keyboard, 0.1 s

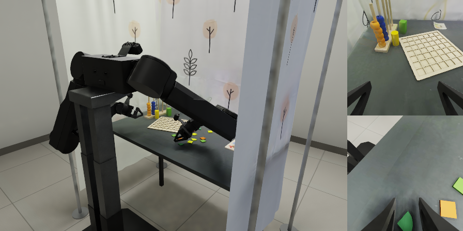R 16 555 1154, -70 70 13, 19 1 98, 34. L -232 476 1358, 57 45 68, 77 0 -64, 99. Camera 589, 0 34 94, 100 0 0

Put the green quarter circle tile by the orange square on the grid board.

R> s1 L> x1
